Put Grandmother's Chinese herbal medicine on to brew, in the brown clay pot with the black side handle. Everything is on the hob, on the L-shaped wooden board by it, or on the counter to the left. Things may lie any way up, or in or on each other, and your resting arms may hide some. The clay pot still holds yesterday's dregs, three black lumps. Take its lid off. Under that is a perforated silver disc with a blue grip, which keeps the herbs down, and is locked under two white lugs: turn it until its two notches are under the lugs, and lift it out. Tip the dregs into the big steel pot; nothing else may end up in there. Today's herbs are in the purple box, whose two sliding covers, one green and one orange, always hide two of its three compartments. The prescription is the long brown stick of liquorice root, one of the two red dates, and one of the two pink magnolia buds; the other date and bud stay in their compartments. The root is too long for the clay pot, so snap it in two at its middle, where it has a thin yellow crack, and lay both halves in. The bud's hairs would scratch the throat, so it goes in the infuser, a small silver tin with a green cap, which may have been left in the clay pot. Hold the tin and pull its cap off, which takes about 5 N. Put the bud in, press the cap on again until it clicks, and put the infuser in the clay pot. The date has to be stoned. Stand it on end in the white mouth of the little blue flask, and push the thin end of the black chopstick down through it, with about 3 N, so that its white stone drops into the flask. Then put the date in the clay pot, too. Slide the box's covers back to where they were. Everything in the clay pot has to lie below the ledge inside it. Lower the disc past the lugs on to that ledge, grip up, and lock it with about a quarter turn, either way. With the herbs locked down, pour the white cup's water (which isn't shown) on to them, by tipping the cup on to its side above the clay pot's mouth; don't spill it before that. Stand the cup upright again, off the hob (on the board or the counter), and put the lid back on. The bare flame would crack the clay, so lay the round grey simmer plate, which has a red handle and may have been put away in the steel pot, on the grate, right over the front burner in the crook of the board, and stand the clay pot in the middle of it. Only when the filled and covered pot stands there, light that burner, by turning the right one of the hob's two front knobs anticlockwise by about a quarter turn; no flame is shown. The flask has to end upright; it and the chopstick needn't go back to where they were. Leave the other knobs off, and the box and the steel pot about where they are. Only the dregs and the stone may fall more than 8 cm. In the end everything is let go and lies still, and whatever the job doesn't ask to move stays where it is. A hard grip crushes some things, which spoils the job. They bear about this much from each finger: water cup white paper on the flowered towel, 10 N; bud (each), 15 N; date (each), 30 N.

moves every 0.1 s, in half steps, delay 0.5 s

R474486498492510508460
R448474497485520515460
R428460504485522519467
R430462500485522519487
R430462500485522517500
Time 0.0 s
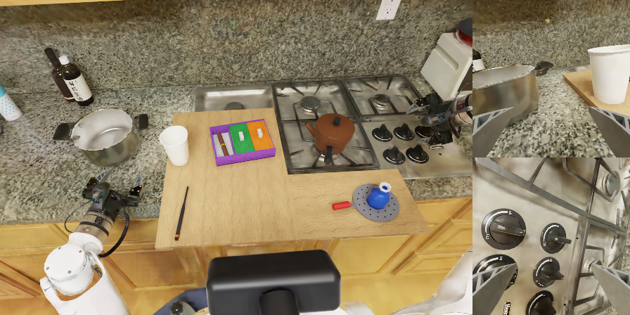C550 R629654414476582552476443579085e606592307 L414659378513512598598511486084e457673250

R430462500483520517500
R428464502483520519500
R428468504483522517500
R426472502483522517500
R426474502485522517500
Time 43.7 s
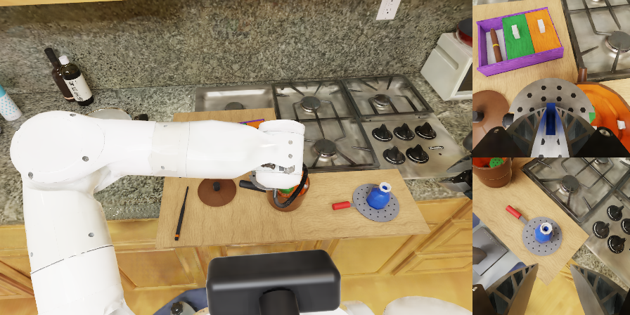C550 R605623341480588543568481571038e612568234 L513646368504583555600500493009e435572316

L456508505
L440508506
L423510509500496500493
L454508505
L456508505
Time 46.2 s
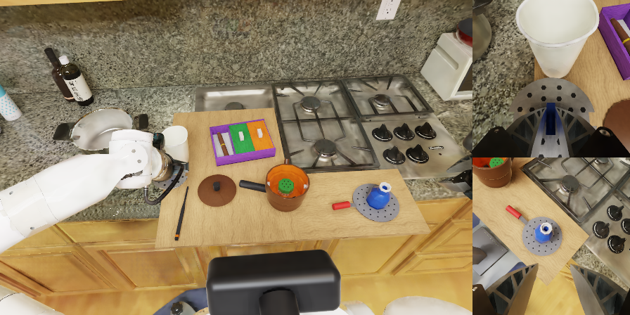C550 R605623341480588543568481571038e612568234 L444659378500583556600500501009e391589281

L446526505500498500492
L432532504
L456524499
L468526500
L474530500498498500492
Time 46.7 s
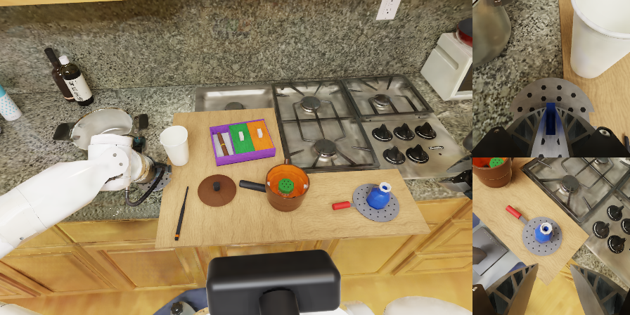C550 R605623341480588543568481571038e612568234 L432664380500583556600500502009e389593275

L472534498
L478528499
L484522499
L492520498
L498520498
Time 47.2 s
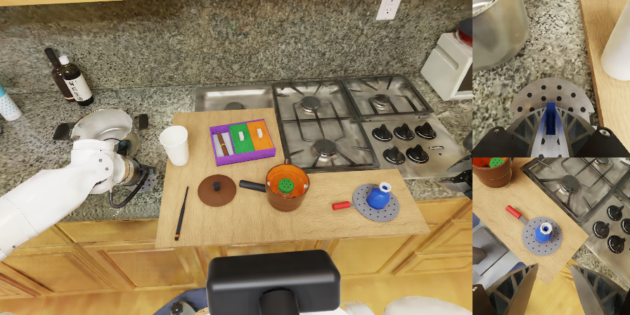C550 R605623341480588543568481571038e612568234 L421668382498583556600500504009e387595272

L500522496
L500522496
L500522496
L502518496
L502512496
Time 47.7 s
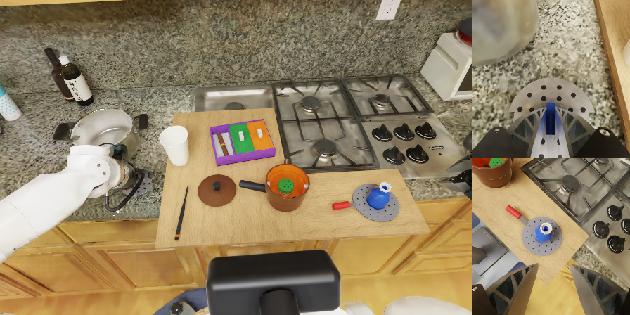C550 R605623341480588543568481571038e612568234 L417673382497583556600500505009e387596271

L500508498
L500506498498500500519
L500506498498500500519
L502504496500500500513
L500504496
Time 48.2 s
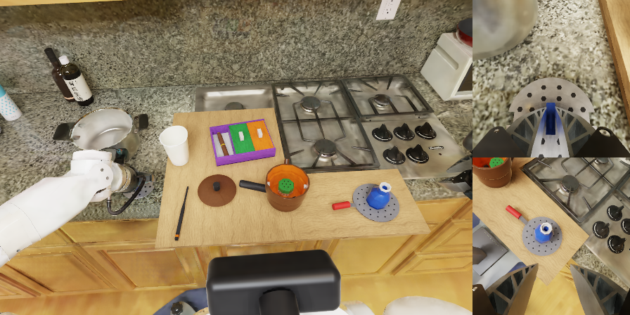C550 R605623341480588543568481571038e612568234 L416676382497583556600500505009e387597272

L500504498
hold
hold
hold
hold
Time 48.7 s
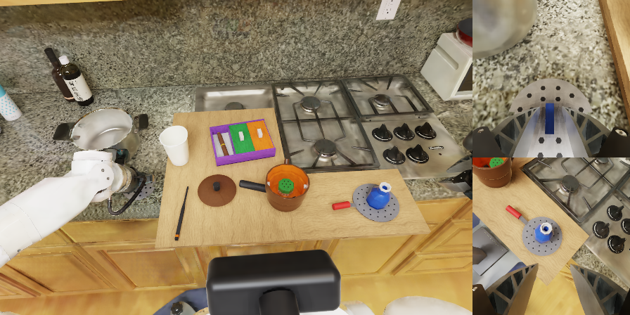C550 R605623341480588543568481571038e612568234 L417677382498583555600500505026e387597272

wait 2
R475512511500488496513 L501476486
R451524521499474490513 L502452472
R457524515498478492507 L503456484
R461524516498478494500 L502448496
R455524519498474492500 L500434496
R455526515496476494500 L502430504
R451530517496474492500 L502462504
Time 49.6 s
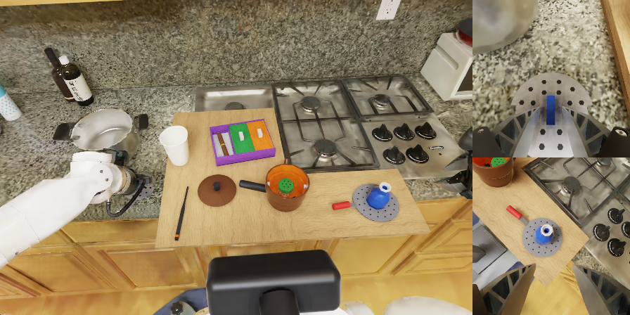C550 R603624343480589542563479575047e612568235 L416676379497584554600500505026e387597270

R443534523497468490500 L500486502
R455528513496478494500 L500494502
R455532511496478494500e504496540 L500494502
R447530521499470490500e501490554 L500494502
R461528512496478492500 L500494502
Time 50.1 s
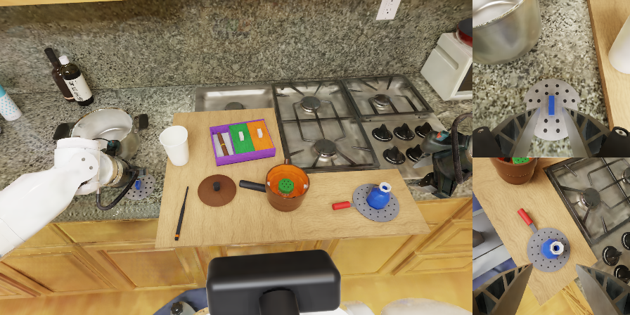C550 R591630348479591536542475587050e615569245 L417663377497583555600500505026e386596266

R461532512494480492500 L500496502
R449530521497470490500
R465528512496480494500
R467526512496480492500
R447516523499470488500
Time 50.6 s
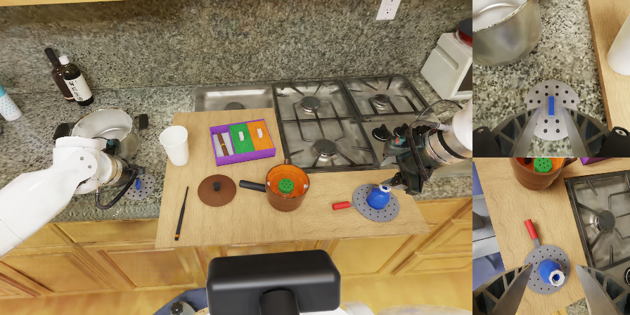C550 R580635353478593531521473594050e617568255 L417662377497583555600500505026e386596266

R463516514497480490500
R465518514495480490500
R446512525497472488500
R463510518499480490500
R463514516499480490500
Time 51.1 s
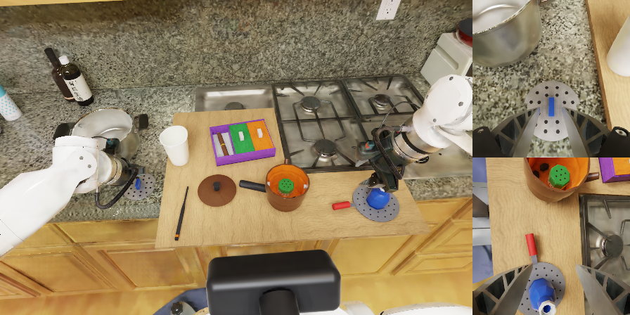C550 R568640357479594525497473596050e614564267 L417662377497583555600500505026e386596266

R446510525499472488500
R461510518499478490500
R465512516497480490500
R459508520498478492500
R459508518499478490500
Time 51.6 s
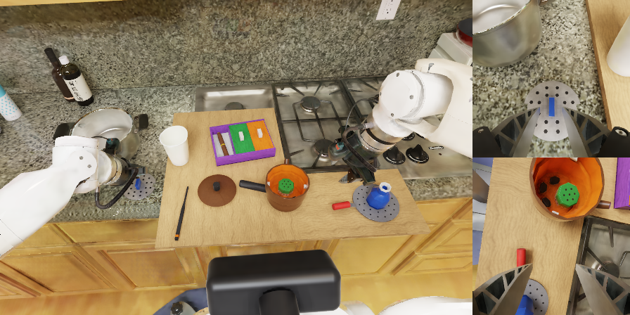C550 R557643362482596520475476594050e605556279 L417662377497583555600500505026e386596266

R477508509498488494500
R481506509498490494500
R479504511498488494500
R479504511500488494500
R486504507500492496500
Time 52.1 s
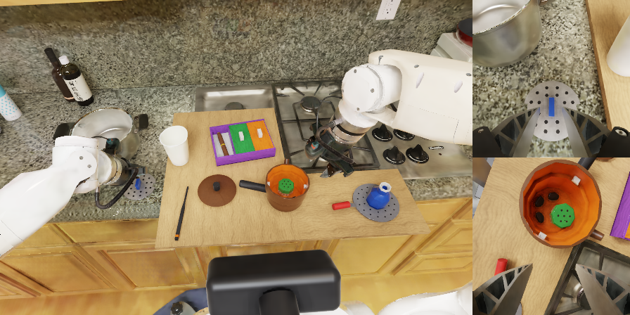C550 R545644367486598515455480587050e595552290 L417662377497583555600500505026e386596266

R488502505500494498500
R488502507500494498500
R488502507500494496500
R488502505500492496500 Le502490502
R490502505500492498500 Le502490502
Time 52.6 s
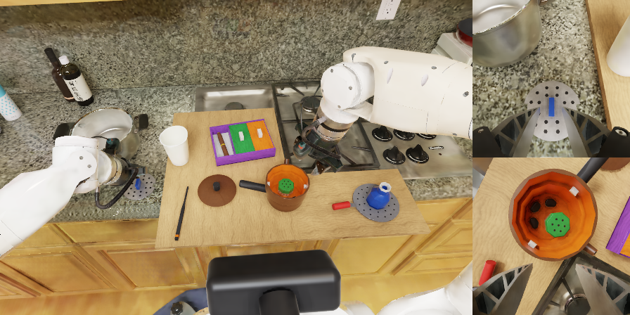C550 R540645369489598513445483582050e589551296 L417662377497583555600500505026e386596266

R496502504
hold
hold
hold
hold
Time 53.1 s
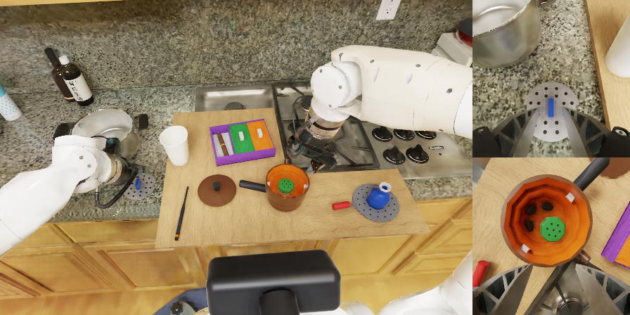C550 R537646370490599513440484579050e586551298 L417662377498583556600500505026e386595266

hold
hold
R483516487500498498500
R465530476
R461542474498496500500
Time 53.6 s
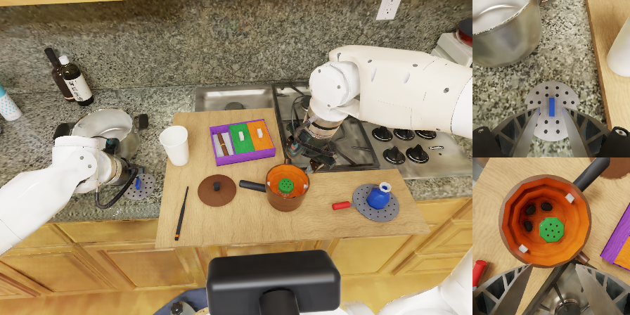C550 R537646371490599513440484578050e585551298 L417662377497583555600500505026e386595266

R469544480498496500500
R483548491
R490546497
R496532500
R498528500
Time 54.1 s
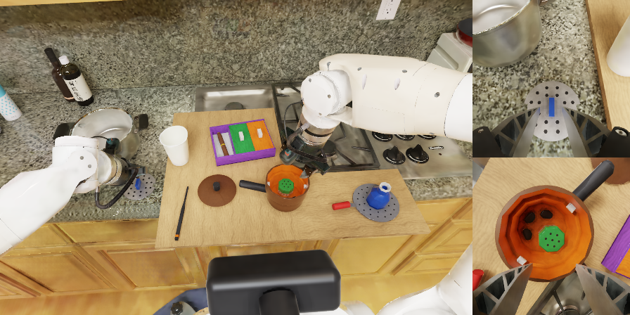C550 R533650368490599513439484577050e584551299 L417662377497583555600500505026e386595266

R498528502
R500526500
R500522500
R500516500
R500514500
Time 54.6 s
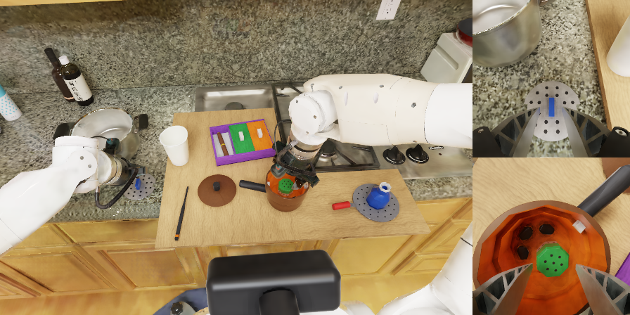C550 R528660367490599512438484576050e581553304 L417662377497583555600500505026e386595266

R500514502
R502516502
R502514502
R502510502
R502504502
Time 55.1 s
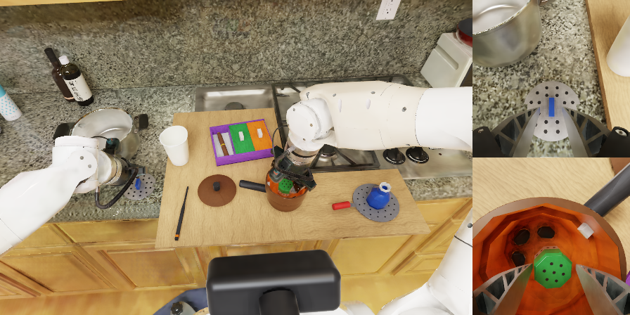C550 R528664368490599512438484577050e580554306 L417662377497583555600500505026e386595266

R502502502
R500502502500500500494
R500502500500500500494
R502500500500500500488
R502500500500500500488
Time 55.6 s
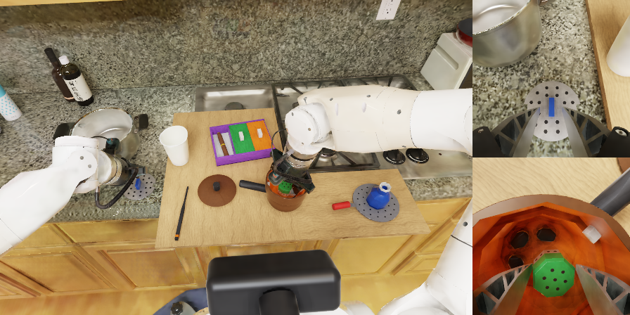C550 R528667368490599512437485576050e580555307 L417662377497583555600500505026e386595266

R502500500500500500488
R500500500500500500494
R500500500500500500494
R500500500500500500494
R500500500500500500504
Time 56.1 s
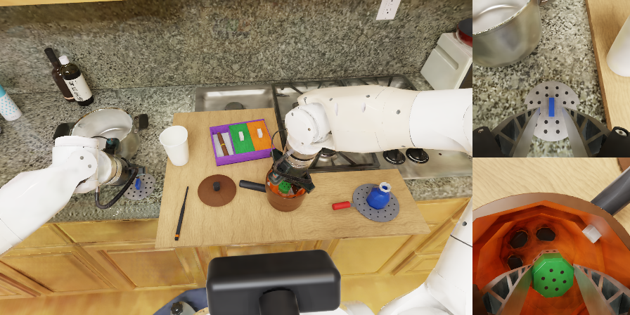C550 R528667368490599512437485576044e580555307 L417662377497583555600500505026e386595266

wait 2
R500468500
R500436500
R496416506
R496414506
R488418499502498502500
R480420495502496502500
